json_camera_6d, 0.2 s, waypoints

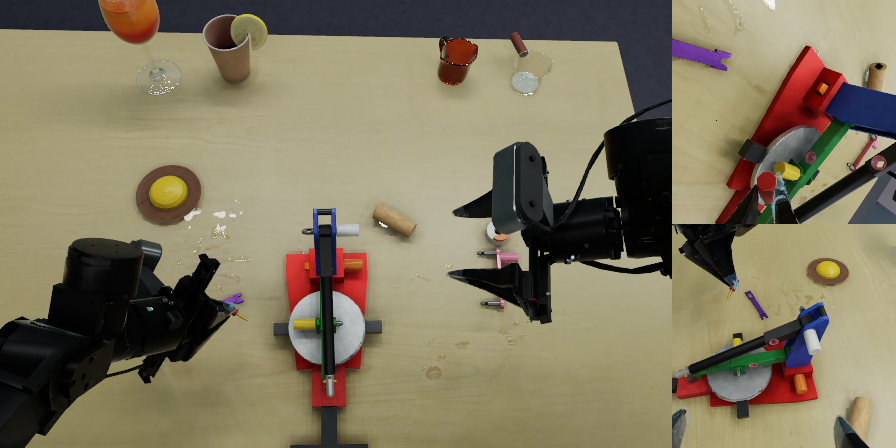R 129 20 562, -86 11 49, 17 -86 49, 69. L -132 106 661, 53 -1 85, 52 -79 -33, 8. Camera 746, 0 -42 -91
{"right": {"position": [0.129, 0.020, 0.562], "rotation": [-0.475, -0.504, -0.721, 0.170, -0.857, 0.487], "gripper": 0.069}, "left": {"position": [-0.132, 0.106, 0.661], "rotation": [-0.669, -0.615, 0.417, 0.518, -0.788, -0.332], "gripper": 0.008}}

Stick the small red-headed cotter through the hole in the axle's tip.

{"right": {"position": [0.129, 0.019, 0.562], "rotation": [-0.476, -0.504, -0.721, 0.170, -0.857, 0.486], "gripper": 0.070}, "left": {"position": [-0.117, 0.088, 0.651], "rotation": [-0.545, -0.770, 0.332, 0.609, -0.636, -0.475], "gripper": 0.000}}
